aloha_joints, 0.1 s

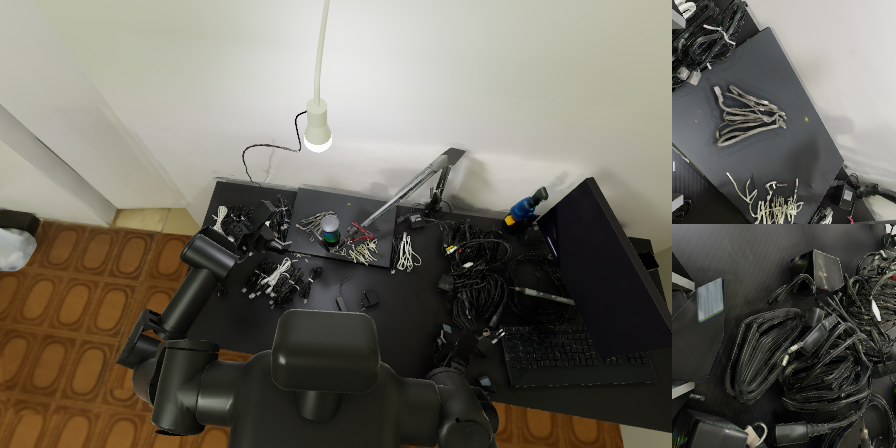R joints 54 -26 -5 -120 -42 12 -26, 207 -376 25, 66 -24 -71, -35 -94 -1, 66. L joints -8 36 -15 -119 15 60 -30, 463 173 156, 50 -50 -71, -71 -71 0, 107. Camera 4 -14 1261, 41 2 -91, 9 -100 2
[-0.142, 0.636, -0.269, -2.077, 0.268, 1.050, -0.531, 1.00, 0.946, -0.453, -0.095, -2.098, -0.741, 0.202, -0.462, 0.62]

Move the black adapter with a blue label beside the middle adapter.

[-0.142, 0.636, -0.269, -2.077, 0.268, 1.050, -0.531, 1.00, 1.021, -0.468, -0.143, -2.213, -0.772, 0.233, -0.500, 0.24]
